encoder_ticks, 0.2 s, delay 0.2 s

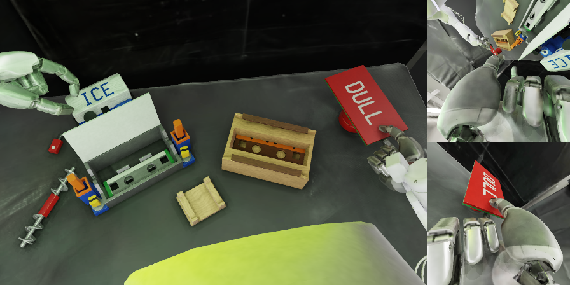R joints -4 -43 89 96 6 -44 -18, 481 -410 79, 98 20 -6, 6 1 100, 6, tips -42 -86 194, -40 -99 193, -25 -78 96, -5 -80 91, 14 -87 81. L joints 73 -52 34 64 -88 51 18, 539 244 271, -26 -63 -74, 96 -12 -24, 31, tips -48 74 196, -46 114 196, -26 76 99, -5 79 94, 13 84 83. Camera 167 43 784, 44 -7 -90, -16 -99 0
2000,1557,3057,3137,2116,1550,1840,6,-42,-86,194,-40,-99,193,-25,-78,96,-5,-80,91,14,-87,81,2876,1457,2431,2774,1052,2629,2252,31,-48,74,196,-46,114,196,-26,76,99,-5,79,94,13,84,83

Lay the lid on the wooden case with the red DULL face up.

1993,1542,3074,3167,2124,1526,1830,0,-42,-86,194,-40,-99,193,-25,-78,96,-5,-80,91,14,-87,81,2876,1457,2431,2774,1052,2629,2252,34,-48,75,196,-46,114,196,-26,76,99,-5,79,94,13,84,83
